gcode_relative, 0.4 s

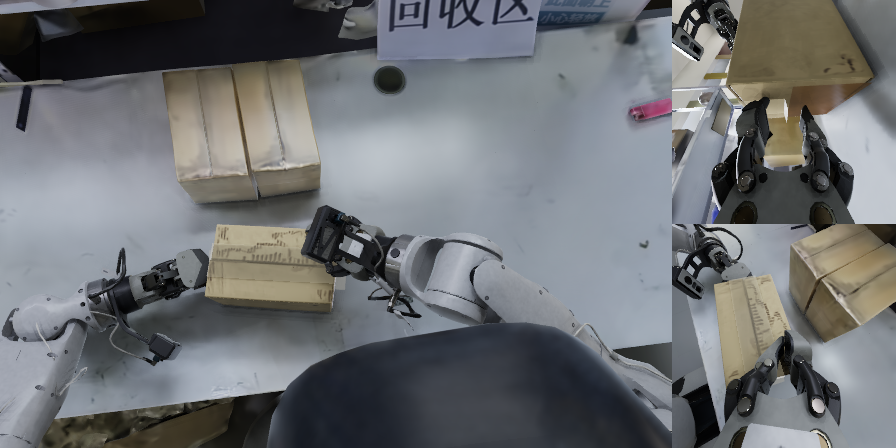R 361 50 160, 41 77 -49, 88 -47 0, 0. L 347 224 88, 22 -97 -9, -2 9 -100, 39. Camera 191 34 969, 22 -3 -97, -12 -99 0

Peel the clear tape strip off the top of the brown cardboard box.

T1 G91 G1 X0.7 Y0.1 Z0.3
T2 G91 G1 X1.6 Y-3.4 Z-0.3 A-0.2 B-0.4 C0.1 S0.0
